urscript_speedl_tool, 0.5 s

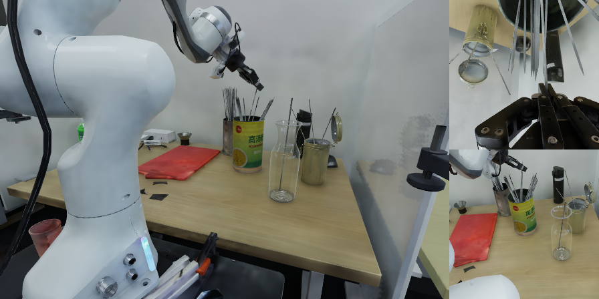R 136 49 945, 71 70 12, -20 3 98, 5. Camera 386, 0 31 95, 100 0 0

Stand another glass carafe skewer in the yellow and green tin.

speedl(in_tool([0.021, 0.000, 0.013, -0.01, 0.00, 0.00]), a=5)
rq_move(255)
